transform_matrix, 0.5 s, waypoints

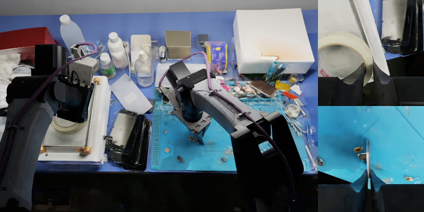R 329 -74 40, 2 -1 -100, 67 -75 2, 3. L 325 239 180, 39 -12 -91, -30 -95 -1, 13. Camera 4 -1 867, 45 5 -89, 2 -100 -5
right matrix: 0.746 0.666 0.021 0.329 0.666 -0.746 -0.006 -0.074 0.011 0.018 -1.000 0.040; gripper: 0.003
left matrix: 0.871 -0.299 0.391 0.325 -0.276 -0.954 -0.116 0.239 0.408 -0.007 -0.913 0.180; gripper: 0.013

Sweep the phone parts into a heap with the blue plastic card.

right matrix: 0.659 0.752 0.011 0.283 0.752 -0.659 0.004 -0.048 0.010 0.006 -1.000 0.064; gripper: 0.000
left matrix: 0.871 -0.300 0.390 0.325 -0.276 -0.954 -0.118 0.239 0.408 -0.005 -0.913 0.180; gripper: 0.000
